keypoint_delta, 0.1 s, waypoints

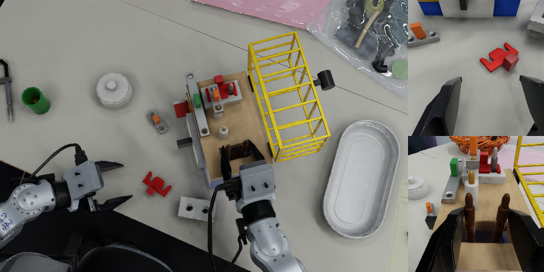R 56 806 190, -26 22 94, 97 1 26, 39. L -151 901 151, 83 48 27, 32 -2 -95, 55. Camera 940, 0 97 26, 100 0 0

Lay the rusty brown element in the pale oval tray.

R505448497532489510456488491 L469499501497498555457497545
